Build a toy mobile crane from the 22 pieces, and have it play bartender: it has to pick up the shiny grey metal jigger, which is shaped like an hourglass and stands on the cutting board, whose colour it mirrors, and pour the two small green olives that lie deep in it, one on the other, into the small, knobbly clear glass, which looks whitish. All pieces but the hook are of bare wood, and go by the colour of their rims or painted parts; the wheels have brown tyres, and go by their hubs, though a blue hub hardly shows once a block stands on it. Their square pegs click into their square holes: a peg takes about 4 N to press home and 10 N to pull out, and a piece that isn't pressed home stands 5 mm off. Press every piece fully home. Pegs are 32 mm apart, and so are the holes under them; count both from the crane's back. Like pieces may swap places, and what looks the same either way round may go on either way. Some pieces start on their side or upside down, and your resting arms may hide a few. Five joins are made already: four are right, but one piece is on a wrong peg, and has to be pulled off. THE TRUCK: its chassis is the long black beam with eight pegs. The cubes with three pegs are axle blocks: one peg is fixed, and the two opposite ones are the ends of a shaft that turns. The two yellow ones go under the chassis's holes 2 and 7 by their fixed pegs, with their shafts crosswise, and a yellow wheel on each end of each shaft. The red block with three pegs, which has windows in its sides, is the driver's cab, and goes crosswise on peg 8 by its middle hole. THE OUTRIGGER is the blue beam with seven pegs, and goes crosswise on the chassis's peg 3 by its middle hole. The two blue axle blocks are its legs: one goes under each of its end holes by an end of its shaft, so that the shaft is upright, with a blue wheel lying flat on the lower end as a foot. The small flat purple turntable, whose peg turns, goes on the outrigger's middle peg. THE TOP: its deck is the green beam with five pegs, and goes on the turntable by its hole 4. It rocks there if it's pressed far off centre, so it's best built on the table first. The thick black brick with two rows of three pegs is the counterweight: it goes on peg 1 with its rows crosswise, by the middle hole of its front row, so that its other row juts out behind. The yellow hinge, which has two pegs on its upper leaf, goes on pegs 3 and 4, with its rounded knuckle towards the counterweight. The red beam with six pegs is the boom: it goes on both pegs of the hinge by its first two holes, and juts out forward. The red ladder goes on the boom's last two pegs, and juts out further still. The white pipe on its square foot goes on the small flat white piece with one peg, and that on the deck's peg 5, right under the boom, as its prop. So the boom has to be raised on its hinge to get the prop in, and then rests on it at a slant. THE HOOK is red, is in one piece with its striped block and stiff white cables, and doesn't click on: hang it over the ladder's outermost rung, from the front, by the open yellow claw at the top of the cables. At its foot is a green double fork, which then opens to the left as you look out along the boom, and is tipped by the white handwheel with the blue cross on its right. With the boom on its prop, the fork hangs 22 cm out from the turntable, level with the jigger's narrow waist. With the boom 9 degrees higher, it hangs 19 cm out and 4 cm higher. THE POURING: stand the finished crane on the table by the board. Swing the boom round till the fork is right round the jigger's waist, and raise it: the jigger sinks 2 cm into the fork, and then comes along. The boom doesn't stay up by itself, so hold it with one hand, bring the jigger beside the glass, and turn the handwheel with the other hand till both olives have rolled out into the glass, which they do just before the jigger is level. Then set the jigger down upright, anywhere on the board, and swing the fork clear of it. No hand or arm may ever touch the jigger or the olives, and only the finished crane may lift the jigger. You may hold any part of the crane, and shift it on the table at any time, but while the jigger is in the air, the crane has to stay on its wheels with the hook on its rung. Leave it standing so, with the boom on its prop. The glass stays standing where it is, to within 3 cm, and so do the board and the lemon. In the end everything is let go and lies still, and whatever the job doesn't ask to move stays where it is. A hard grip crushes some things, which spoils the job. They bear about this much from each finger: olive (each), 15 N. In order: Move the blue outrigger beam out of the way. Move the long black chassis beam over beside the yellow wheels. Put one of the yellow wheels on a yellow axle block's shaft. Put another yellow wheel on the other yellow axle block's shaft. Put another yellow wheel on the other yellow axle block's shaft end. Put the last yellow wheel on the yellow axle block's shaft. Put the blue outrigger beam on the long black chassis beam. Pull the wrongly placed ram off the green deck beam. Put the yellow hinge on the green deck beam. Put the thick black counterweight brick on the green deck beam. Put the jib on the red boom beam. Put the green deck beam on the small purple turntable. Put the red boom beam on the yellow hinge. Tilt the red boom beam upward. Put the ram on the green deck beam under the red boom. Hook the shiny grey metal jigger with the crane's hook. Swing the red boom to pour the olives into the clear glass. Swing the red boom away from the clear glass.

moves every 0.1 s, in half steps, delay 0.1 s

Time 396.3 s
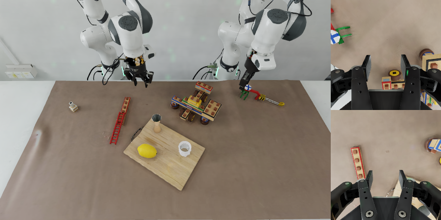C554 R469684419501600506598500480053e408586514 L600675409501600501436501423049e634590523

R380616541488484502500
R410632535490488502500
R436628526492492502500
R452618520494492502500
